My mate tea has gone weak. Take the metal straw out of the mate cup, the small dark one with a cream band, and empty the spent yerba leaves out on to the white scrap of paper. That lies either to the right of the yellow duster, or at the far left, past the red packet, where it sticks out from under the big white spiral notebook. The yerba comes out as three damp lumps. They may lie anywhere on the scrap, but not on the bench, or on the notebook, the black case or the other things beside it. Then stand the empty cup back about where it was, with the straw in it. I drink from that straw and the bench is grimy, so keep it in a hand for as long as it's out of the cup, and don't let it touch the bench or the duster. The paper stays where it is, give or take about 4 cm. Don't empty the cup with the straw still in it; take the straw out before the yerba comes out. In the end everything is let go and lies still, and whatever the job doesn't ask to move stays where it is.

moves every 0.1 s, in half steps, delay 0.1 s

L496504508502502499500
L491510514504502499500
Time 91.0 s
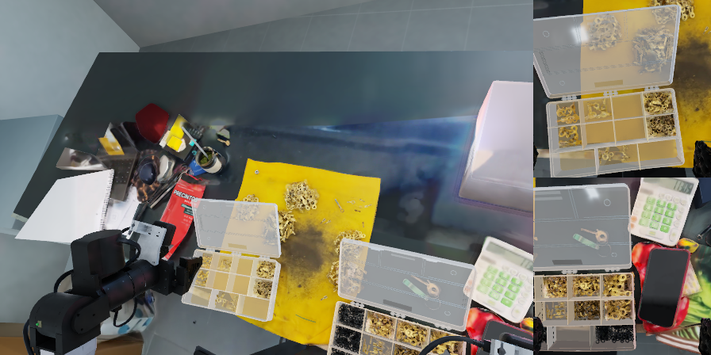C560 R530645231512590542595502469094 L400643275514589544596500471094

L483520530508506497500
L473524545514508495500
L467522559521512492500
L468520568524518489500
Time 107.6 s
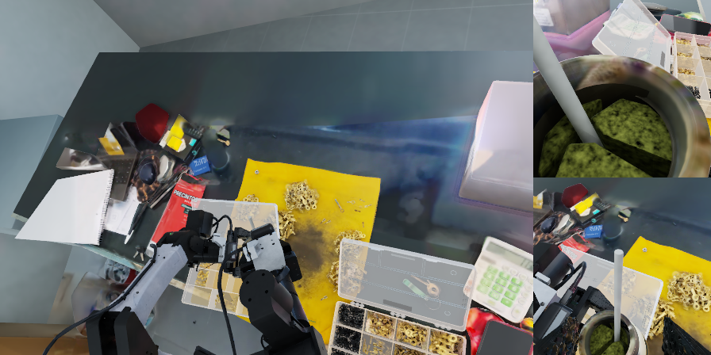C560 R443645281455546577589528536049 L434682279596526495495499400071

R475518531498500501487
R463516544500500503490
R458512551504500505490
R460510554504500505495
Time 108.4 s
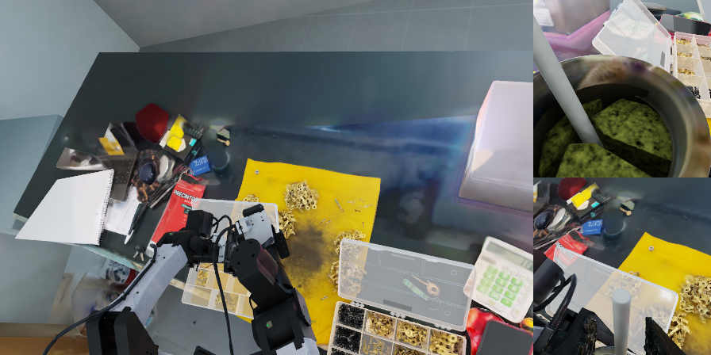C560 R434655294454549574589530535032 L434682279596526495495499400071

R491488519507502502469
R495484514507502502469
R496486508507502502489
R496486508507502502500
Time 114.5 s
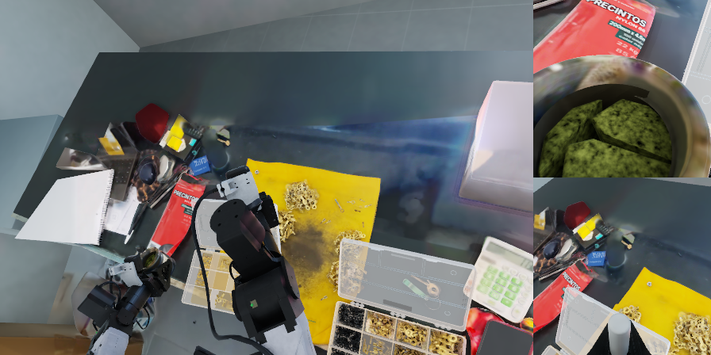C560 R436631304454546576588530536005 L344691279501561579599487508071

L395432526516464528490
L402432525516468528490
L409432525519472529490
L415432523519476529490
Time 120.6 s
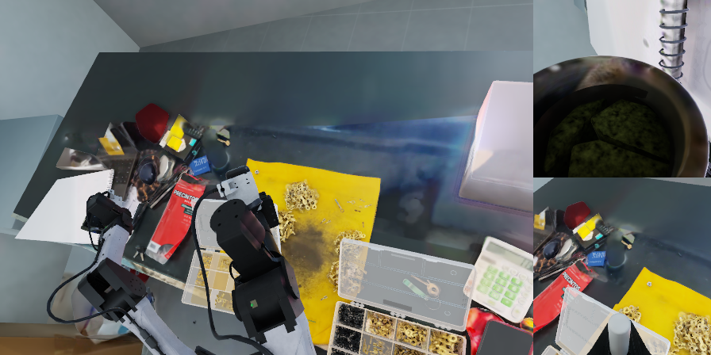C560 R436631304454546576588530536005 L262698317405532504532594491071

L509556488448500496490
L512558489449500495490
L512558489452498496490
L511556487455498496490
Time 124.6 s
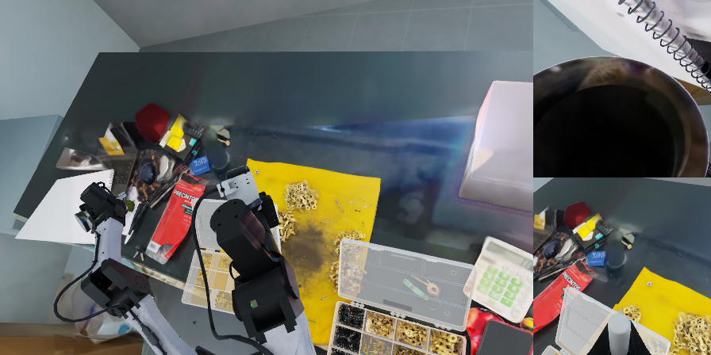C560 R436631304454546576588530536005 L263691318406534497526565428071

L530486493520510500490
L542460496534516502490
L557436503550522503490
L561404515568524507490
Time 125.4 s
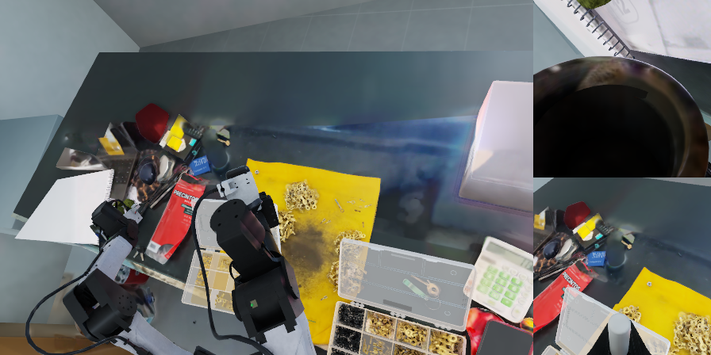C560 R436631304454546576588530536005 L282694308410540518523578441071

L580422521577530493490
L583420521577530490490
L583418521577530486490
L584418523575532484490
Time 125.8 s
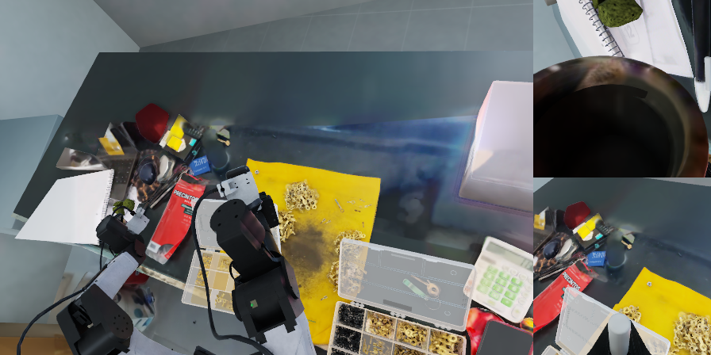C560 R436631304454546576588530536005 L295693305416541536525588459071

L587420520573532481490
L589424519571532478490
L593428518568532475490
L595428517569532472490
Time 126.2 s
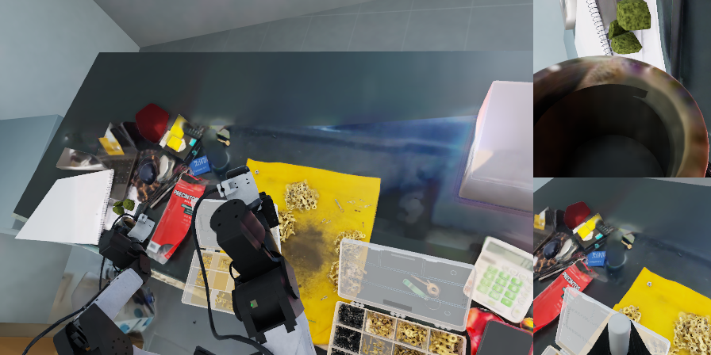C560 R436631304454546576588530536005 L307690303426541553534591477071

L596430516565532470490
L597430513563534468490
L597432513561534465490
L598434512559534462490
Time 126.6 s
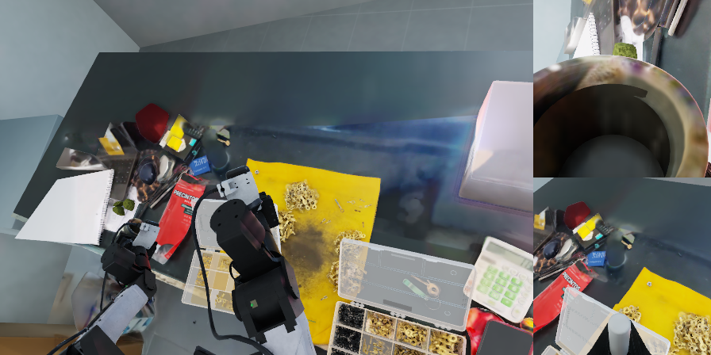C560 R436631304454546576588530536005 L320688300439540568547588491071

R492498499502496503496 L600436511555534460490
R482496499505494506496 L603436508552536459490
R460492497511486514496 L606440506548536457490
R444480494517480523496 L608444505544536455490
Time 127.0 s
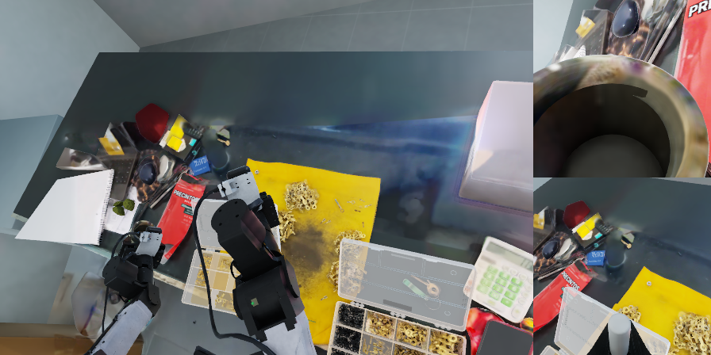C560 R435634305453546575588530536005 L332685298454538580563577500071

R428462491521472532496 L608448502540536453490
R414438484528468539496 L610454498535538449490
R407420482532464543496 L612462494530538446490
R406420477532464546496 L614470490524538445490
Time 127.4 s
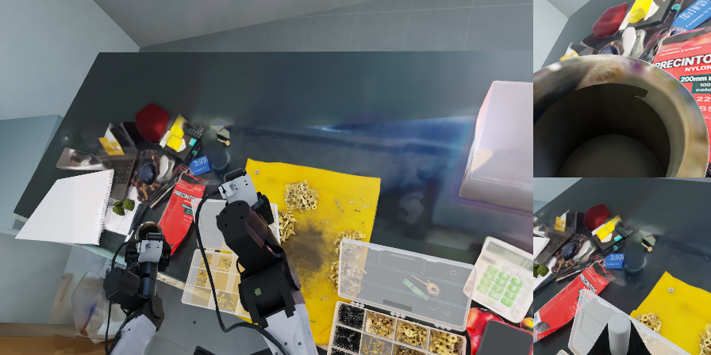C560 R426637305440536572579538547005 L344680296471533590578562502071

R409418478530462547496 L618474488520540443490
R409428478527462547496 L618476485514540442490
R407440482523462545496 L617476483512540442490
R405462486516462543496 L617478481509540441490
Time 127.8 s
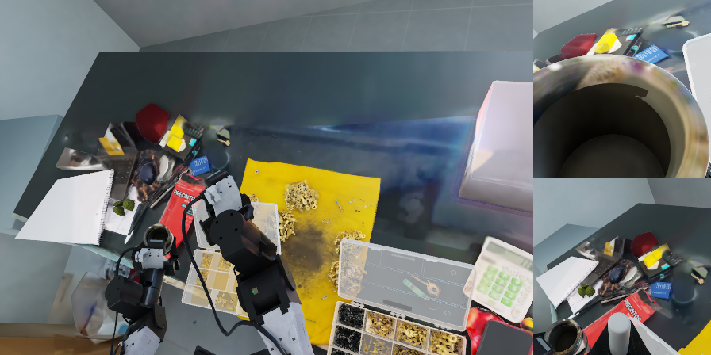C560 R415625303425511565562545564005 L358677294491531595591542495071

R407492489509466533496 L612482480506538444490
R419496488505472526496 L603486478501536447490
R435482486507478522496 L590486481501532454490
R448468484510484517496 L577486480500528460490
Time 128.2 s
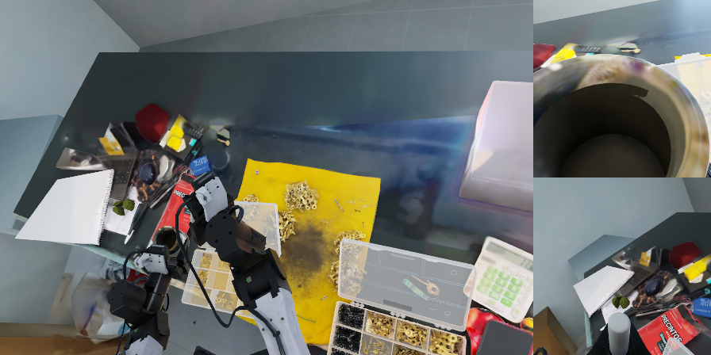C560 R403630303417502555548552571005 L370676292509530595596521484071

R458468484511488514496 L569488482501526467490
R465480486507492510496 L561488485501524472490
R467494489505492506496 L557488486502522476490
R471502494504494505496 L549488486502520479490
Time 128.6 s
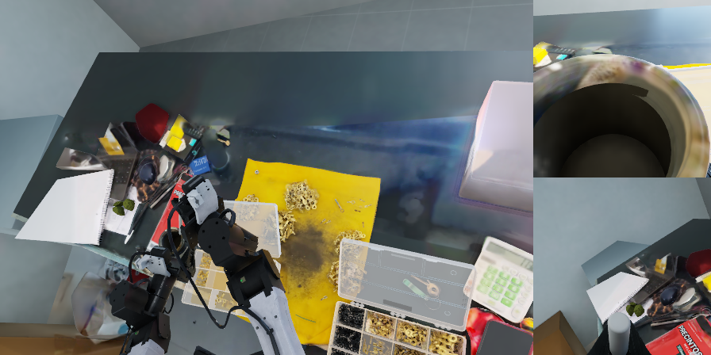C560 R400626301415496553543552574005 L375675291517530594597510479071

R475508496502496503496 L547486486501518482490
R475512496 L545484487501518482490
R476516495 L545486487503518483490
R478518497 L542486489504518485490
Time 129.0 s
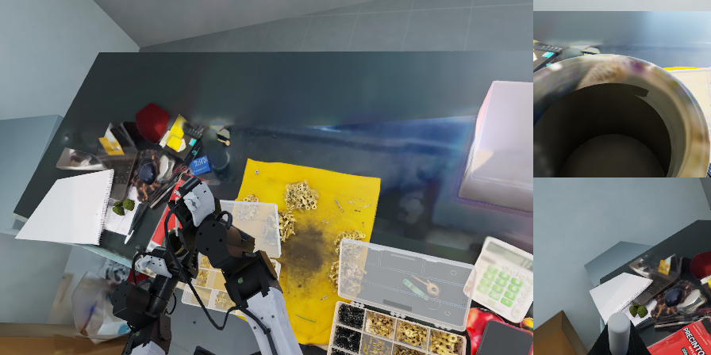C560 R398626300414494551542551575005 L378675290521530593597504476071

R482522499 L537486490503516488490
R484526502 L532488489504516489490
R485528503 L530488490504514492490
R485528503 L527486490504514492490
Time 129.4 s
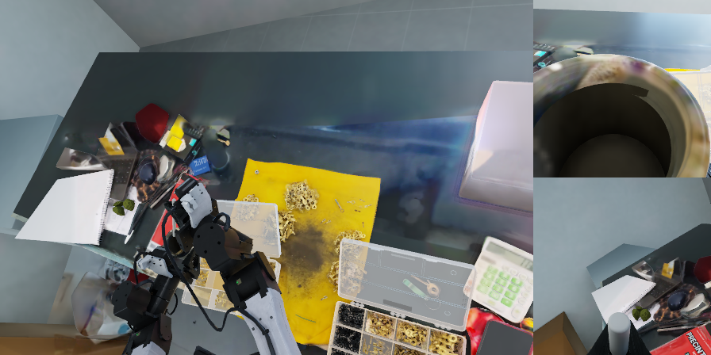C560 R397625300414493551541550576005 L379675290523530593597501475071

R485530503 L526488491504514492490
R487526502 L524490492505512494490
R493518500 L518494494502510496490
R497504500 L510494497503506498490
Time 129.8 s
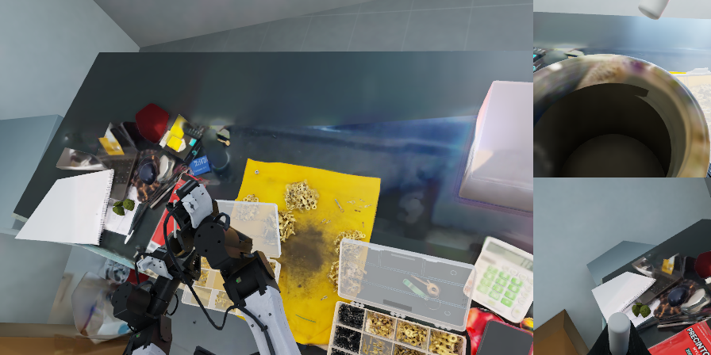C560 R395630300414495550541551575005 L382674289528528592596498471071

R502496499 L506492501
R502494499 L501494502
R502494499 L498494501
L497494502
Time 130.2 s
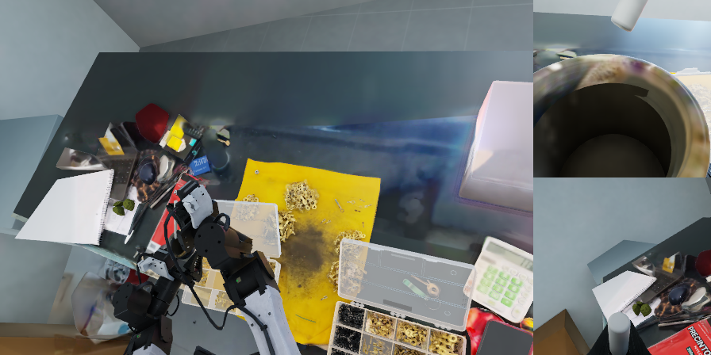C560 R395629300414494550541551576005 L383674288530528591595497469071

L497494502
L497496502
L497496502
L497496502
L497498502
hold
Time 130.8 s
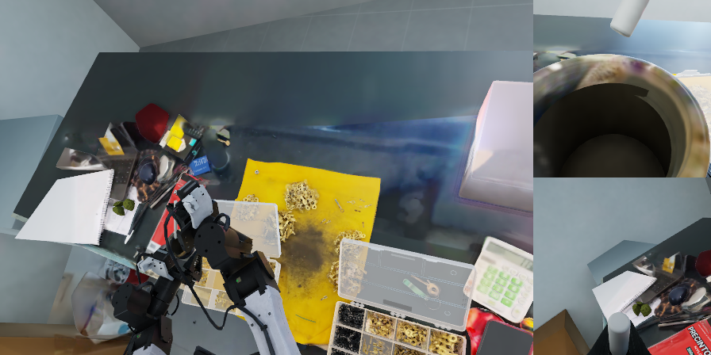C560 R395629300414494550541551576005 L383673289530527591595498469071

hold
hold
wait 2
R502506496
R502514493
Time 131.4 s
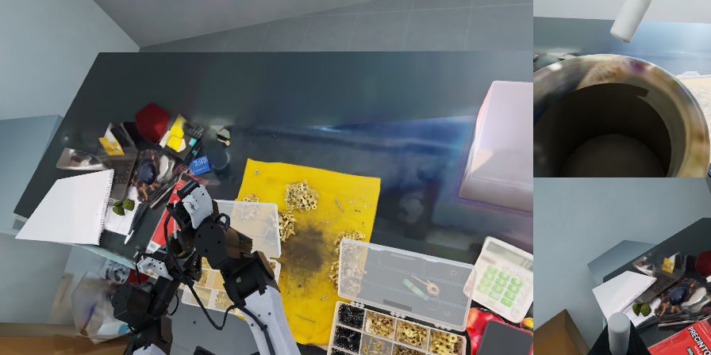C560 R395630300414495550541552575005 L383673289530526592595499469071

R499528488
R497524482
R489516478509500506496
R486504478510500507496
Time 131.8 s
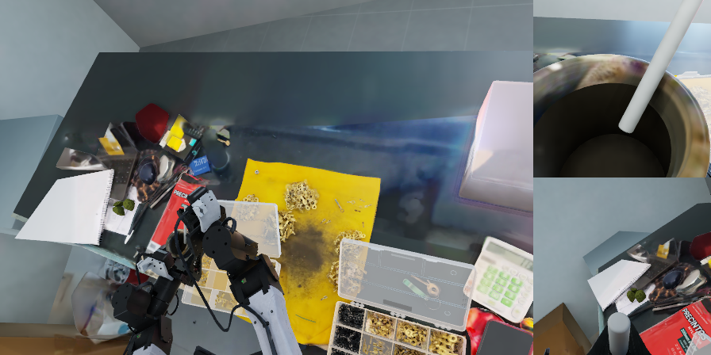C560 R394642299414499550542554573005 L383673289530526592595499469071

R491490484512500506496
R493486490512502506496
R494486492512502506496
R492494493509500506496
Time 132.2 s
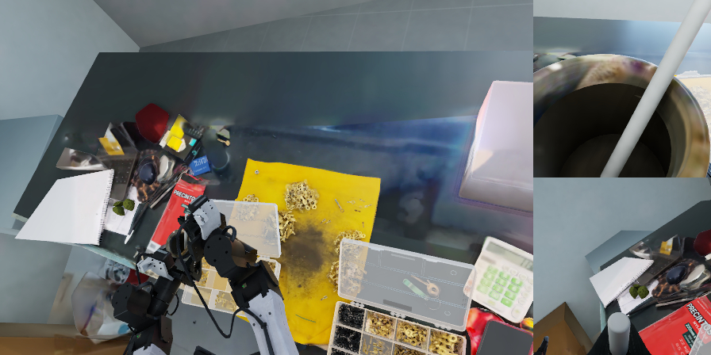C560 R392644297414497550541553574005 L383673289530526592595499469071

R492500493508500504496
R494500495507500502496
R493508498
R490510497
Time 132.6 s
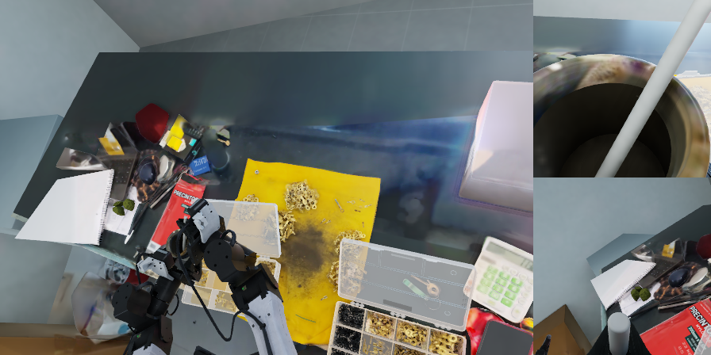C560 R391645295414496550541553575005 L383673289530526592595499469071

R490514497
R493514500
R496514501
R498512504
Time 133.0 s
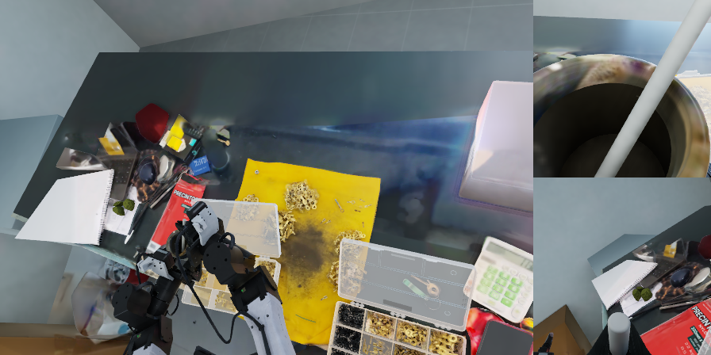C560 R390645294414495550540552575005 L383673289530526592595499469071

R498512504
R498512504
R496510505
R498512504
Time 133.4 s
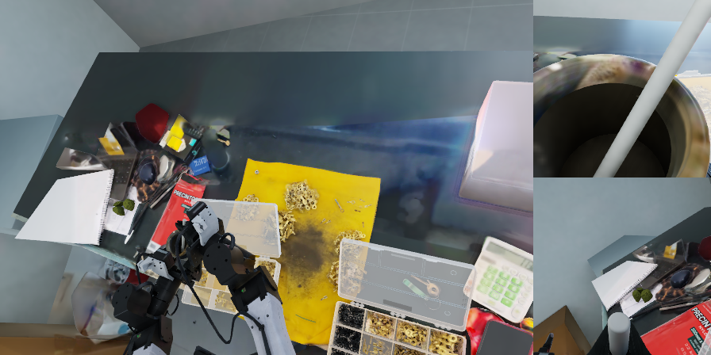C560 R390645294414494550540552576005 L383673289530527592595499469071

R498514504
R498510504
R498504501
hold
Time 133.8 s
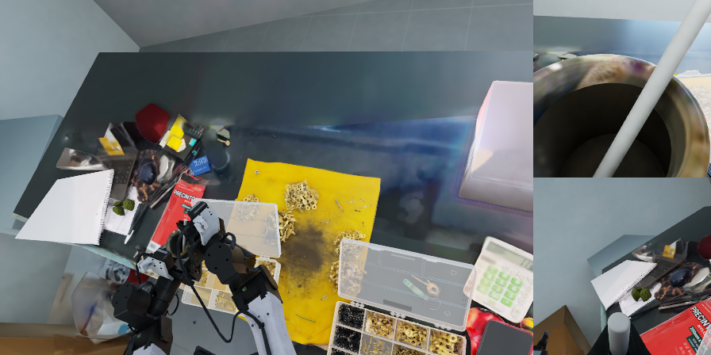C560 R390647295414495550540552575005 L383673289530527592595499469071

hold
hold
R500496500503500500540
R500498500503500500540
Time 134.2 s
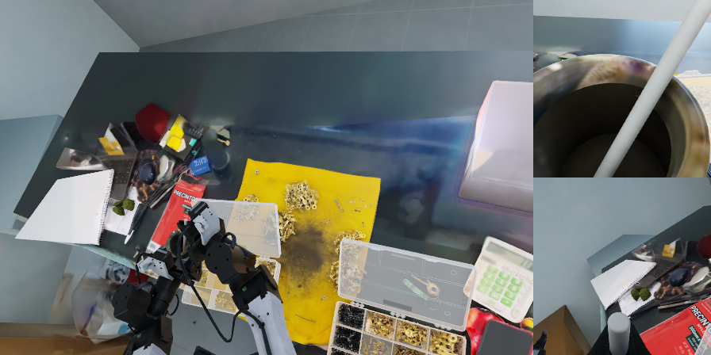C560 R390647295414494550540552575018 L383673289530527592595499469071

R500498500500500500540
R500500500500500500532
R500502500499500498524
R500502500499500498509
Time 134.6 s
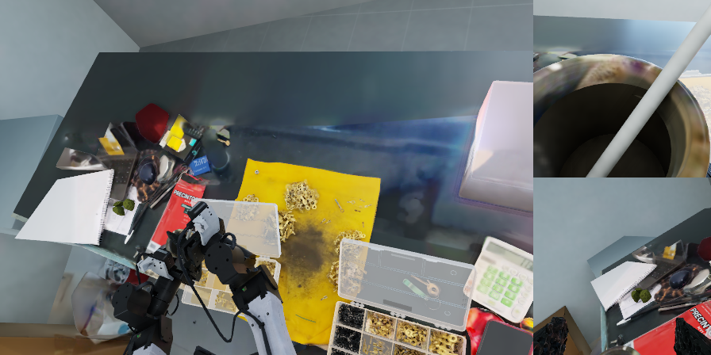C560 R390646295414494550540552576074 L383674289530527592595499469071

hold
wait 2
R527498485
R550494470
R555486467
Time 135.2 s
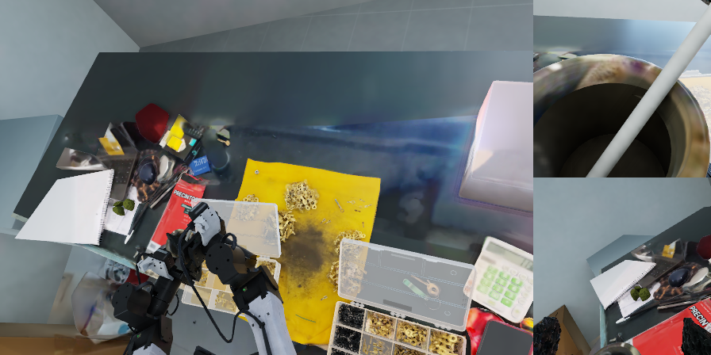C560 R391653294414499550542554573074 L383674289530527592595499469071

R568432460509500506512 L501496502
R581386458517500513512 L500492503
R591374448519498513507 L499490506
R573386454518496511500 L499490506
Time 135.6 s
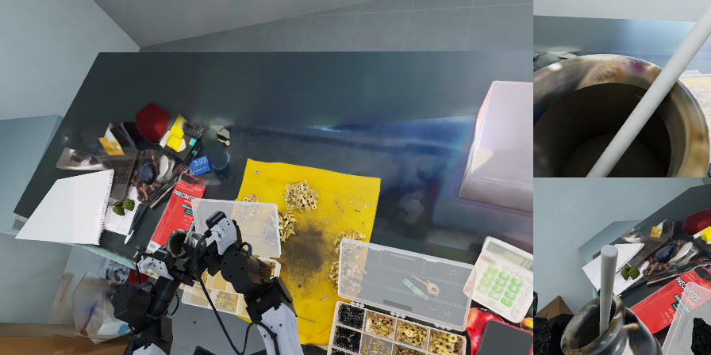C560 R401652289415501553545555571086 L383674289530527592595499469071

R560404456516494511508 L496470528500504500490
R551424458510492507507 L494450549500508500490
R544440462506492505500 L495444554501510502490
R533442471508494507500 L497448560501512502490
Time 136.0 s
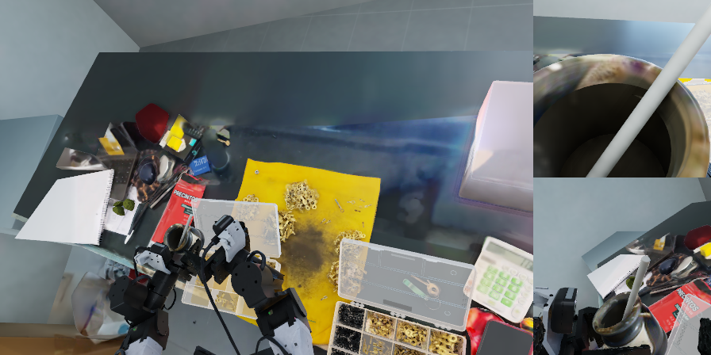C560 R408645285415498553544553573093 L381669295531526591595499468071

R522448476508494507500 L502464563497516500490
R515458477506494505500 L503470575496518498490
R515460479505494504500 L507474557499516498490
R513458481506494505500 L508476558499518498490
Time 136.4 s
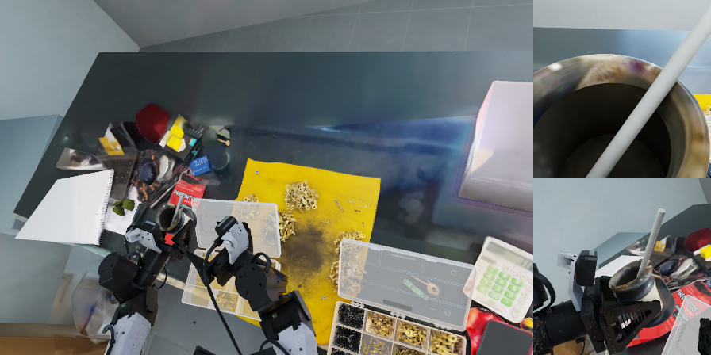C560 R409644285415497552543553573093 L378664307534527590594499465071

R513456481506494505500 L509480566499520498490
R513460483505496506500 L506482582499520498490
R510472490 L509486563500518500490
R505488496 L511492559499518498490
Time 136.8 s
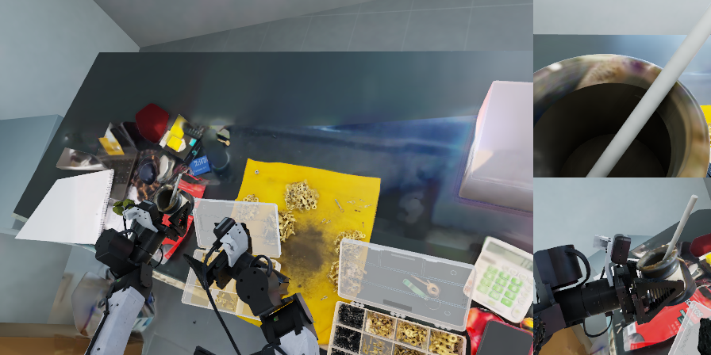C560 R411638282414494550541551576093 L377663319538527588592499461071

L510496564499520498490
R500506503 L507500580499522498490
R500506503 L508504561499520498490
R500504503 L512512556499520498490
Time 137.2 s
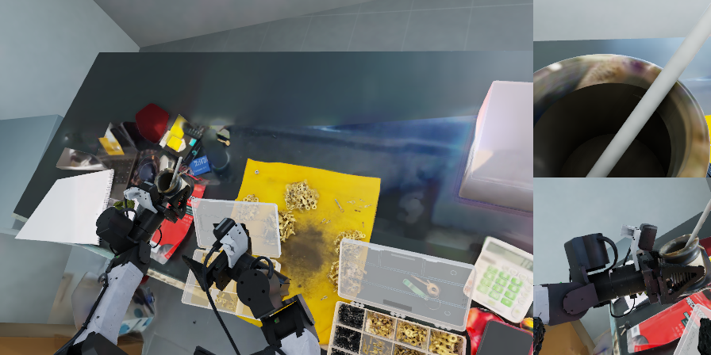C560 R411638282414493550540552576093 L375664331543527586590500456071

R500504503 L514516559499520498490
R500504503 L510520574499522498490
R500504503 L513518558498520497490
R500504503 L511528552498520497490
